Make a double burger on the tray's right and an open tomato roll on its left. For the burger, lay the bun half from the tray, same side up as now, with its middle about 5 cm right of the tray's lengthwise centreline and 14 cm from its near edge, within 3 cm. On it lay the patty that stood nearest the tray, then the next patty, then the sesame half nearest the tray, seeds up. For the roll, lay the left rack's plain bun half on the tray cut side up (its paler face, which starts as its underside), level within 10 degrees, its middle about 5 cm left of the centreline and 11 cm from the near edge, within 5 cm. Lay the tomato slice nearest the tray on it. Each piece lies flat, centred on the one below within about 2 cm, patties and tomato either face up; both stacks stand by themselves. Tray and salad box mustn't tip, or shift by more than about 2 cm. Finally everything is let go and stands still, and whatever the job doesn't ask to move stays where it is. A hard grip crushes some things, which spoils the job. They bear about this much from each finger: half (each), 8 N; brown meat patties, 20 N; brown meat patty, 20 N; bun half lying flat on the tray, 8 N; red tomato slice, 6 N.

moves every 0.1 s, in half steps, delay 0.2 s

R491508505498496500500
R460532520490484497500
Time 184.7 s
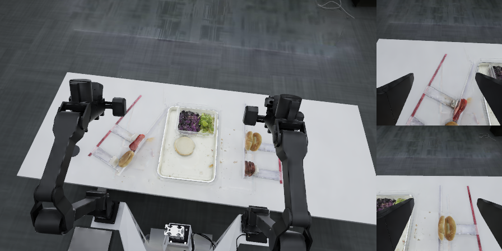C562 R578674358508563577599501489086 L432677369507566574600499492087

R420566533479468495500
R380596537471454492500
R350620526466444490500
R329636505464438487500
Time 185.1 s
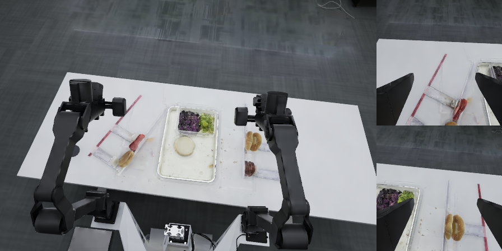C562 R568683362499571571600498503086 L432677369507566574600499492086

R322646480462434485500
R328646455463434483500
R350636436467438482500
R377616428474446483500
